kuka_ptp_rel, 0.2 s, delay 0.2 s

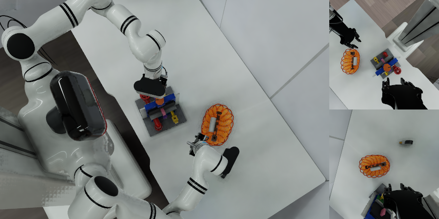R joints 29 94 -101 -87 -119 -87 -97, 341 -185 116, 10 32 -94, -80 -53 -27, 37. L joints -81 -87 134 83 94 90 239, 307 62 214, 0 -1 -100, -73 68 0, 43. Camera 144 -314 1347, 13 24 -96, 87 -49 -1

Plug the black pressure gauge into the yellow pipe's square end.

R: PTP_REL {A1 -2.72, A2 -2.24, A3 -0.83, A4 -1.61, A5 -0.45, A6 2.68, A7 -8.23}
R: GRIP(37.0)
L: GRIP(43.3)
